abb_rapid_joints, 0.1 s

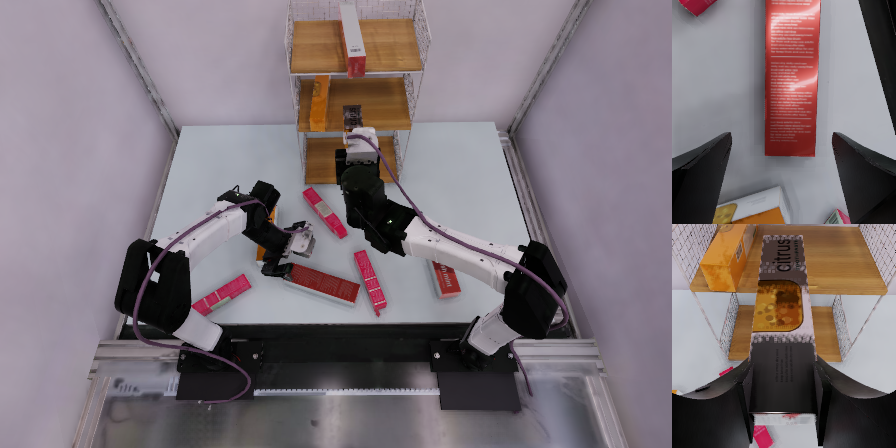R joints 54 89 71 12 52 4, 369 -25 308, 100 3 -7, 3 -100 2, 39. L joints -22 89 58 -56 42 85, 214 123 94, -21 -65 -73, -95 31 -1, 83. Camera -173 9 947, 50 1 -86, 0 -100 -2
T_ROB_R: MoveAbsJ [54.2,89.4,70.7,12.2,51.7,4.0], vmax, fine, tool0;
T_ROB_R: g_MoveTo 38.6;
T_ROB_L: MoveAbsJ [-22.5,88.6,58.4,-55.9,42.2,84.7], vmax, fine, tool0;
T_ROB_L: g_MoveTo 83.4;

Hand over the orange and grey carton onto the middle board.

T_ROB_R: MoveAbsJ [47.5,97.5,79.4,12.6,45.0,2.6], vmax, fine, tool0;
T_ROB_R: g_MoveTo 0.0;
T_ROB_L: MoveAbsJ [-22.8,88.3,56.8,-56.1,44.3,85.7], vmax, fine, tool0;
T_ROB_L: g_MoveTo 84.2;
